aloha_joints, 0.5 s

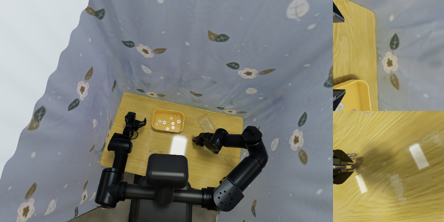R joints -84 -46 140 -101 101 -16 4, 346 -205 42, 14 33 -93, -84 54 6, 6. L joints 13 10 -1 -123 7 54 -6, 458 219 161, 80 -15 -58, -18 -98 1, 107. Camera 64 6 1420, 34 1 -94, 8 -100 2
[0.223, 0.178, -0.017, -2.153, 0.119, 0.943, -0.111, 1.00, -1.464, -0.803, 2.445, -1.761, 1.766, -0.287, 0.063, 0.06]

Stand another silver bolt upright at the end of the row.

[0.223, 0.178, -0.017, -2.153, 0.119, 0.943, -0.111, 1.00, -1.262, -0.932, 2.185, -1.707, 0.829, -0.197, 0.330, 0.00]
